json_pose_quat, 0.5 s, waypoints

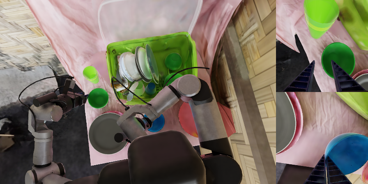R 196 -32 102, 8 -19 -98, 40 -89 21, 4. L 444 253 102, 43 -43 -79, -46 -86 22, 42. Camera 150 17 1076, 24 -5 -97, -22 -98 0
{"right": {"position": [0.196, -0.032, 0.102], "rotation": [0.102, 0.973, 0.206, 0.020], "gripper": 0.004}, "left": {"position": [0.444, 0.253, 0.102], "rotation": [0.177, 0.925, -0.198, 0.272], "gripper": 0.042}}

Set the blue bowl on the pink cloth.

{"right": {"position": [0.203, -0.017, 0.076], "rotation": [0.101, 0.965, 0.241, 0.024], "gripper": 0.000}, "left": {"position": [0.436, 0.257, 0.090], "rotation": [0.175, 0.931, -0.212, 0.239], "gripper": 0.040}}
